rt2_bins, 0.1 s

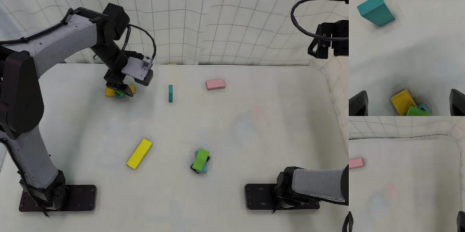R 271 -359 320, 46 -1 -89, -3 -100 -1, 98. L 326 109 103, -5 -37 -93, -91 39 -11, 76. Camera -91 4 738, 43 -2 -90, -1 -100 2

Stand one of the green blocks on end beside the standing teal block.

0 128 128 128 128 128 128 0 129 132 128 141 123 124 56
